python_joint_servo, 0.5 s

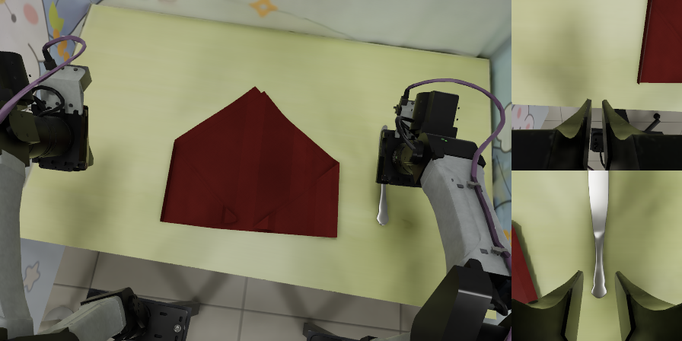R joints -1 101 70 -39 1 -5, 361 -233 65, 34 -2 -94, 6 -100 4, 34. L joints 25 78 76 -66 9 20, 254 325 193, 40 2 -92, 5 -100 0, 11. Camera 88 -3 802, 30 6 -95, 18 -98 0
right.servo_j([-0.022, 1.766, 1.220, -0.679, 0.014, -0.086])
right.gripper.move(0.034)
left.servo_j([0.436, 1.366, 1.325, -1.147, 0.151, 0.355])
left.gripper.move(0.011)

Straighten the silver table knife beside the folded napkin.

right.servo_j([-0.039, 1.815, 1.214, -0.658, -0.019, -0.089])
left.servo_j([0.441, 1.366, 1.334, -1.166, 0.161, 0.359])
